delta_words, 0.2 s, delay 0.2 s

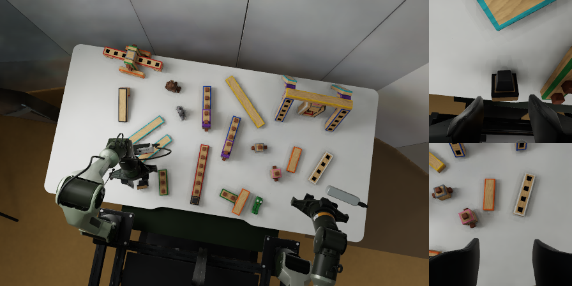R 307 1056 -50, 12 90 42, 95 2 -31, 45. L -270 1248 -4, 8 87 -49, 99 0 15, 46. Camera 1295, 0 99 11, 100 0 0

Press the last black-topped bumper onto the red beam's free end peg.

R right 0 open 1 L right 2 down 16 near 9 tipaway 0 open 1
